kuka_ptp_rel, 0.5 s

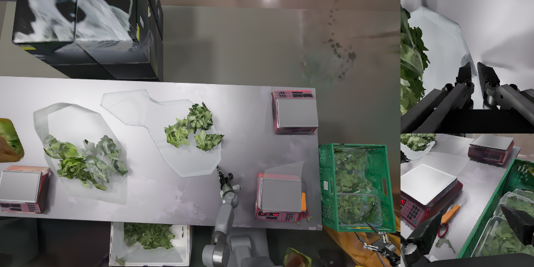R joints -151 36 141 90 56 -29 -77, 300 -575 306, 73 39 -56, 48 -88 3, 88. L joints 125 78 -57 -87 -83 30 -17, 705 197 17, 71 16 -68, -67 -14 -73, 12. Camera 780 316 1458, 13 -1 -99, -9 -100 0

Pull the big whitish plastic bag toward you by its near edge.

L: PTP_REL {A1 -0.42, A2 4.07, A3 -2.12, A4 -2.69, A5 -5.48, A6 1.95, A7 -4.51}
L: GRIP(0.0)
